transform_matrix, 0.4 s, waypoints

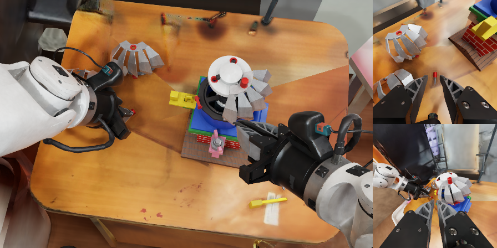R 378 -70 222, 68 57 -47, 46 -82 -34, 8. L 500 129 44, 32 -38 -87, -76 -65 0, 28. Camera 95 19 924, 39 -1 -92, -2 -100 0
right matrix: 0.578 0.457 0.676 0.378 -0.011 -0.824 0.566 -0.070 0.816 -0.335 -0.472 0.222; gripper: 0.008
left matrix: 0.562 -0.763 0.320 0.500 -0.662 -0.647 -0.378 0.129 0.495 0.001 -0.869 0.044; gripper: 0.028

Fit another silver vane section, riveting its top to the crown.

right matrix: 0.577 0.456 0.677 0.378 -0.011 -0.825 0.565 -0.070 0.816 -0.334 -0.471 0.222; gripper: 0.007
left matrix: 0.539 -0.782 0.311 0.507 -0.678 -0.623 -0.391 0.118 0.499 0.000 -0.866 0.012; gripper: 0.029
